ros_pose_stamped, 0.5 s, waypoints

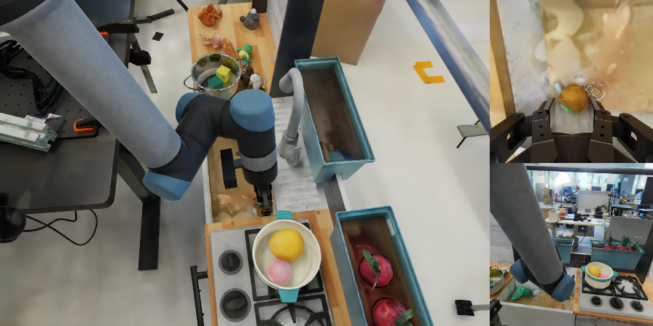R 648 -231 -48, 12 -29 -95, -8 95 -30, 41. Camera 580 -488 669, 3 46 -89, 100 -5 1
pose: {position: {x: 0.6484, y: -0.2311, z: -0.0479}, orientation: {x: -0.047, y: 0.987, z: -0.148, w: 0.052}}
gripper: {position: 0.0410}

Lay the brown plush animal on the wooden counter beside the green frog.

pose: {position: {x: 0.6474, y: -0.2337, z: -0.0676}, orientation: {x: -0.049, y: 0.987, z: -0.145, w: 0.048}}
gripper: {position: 0.0409}
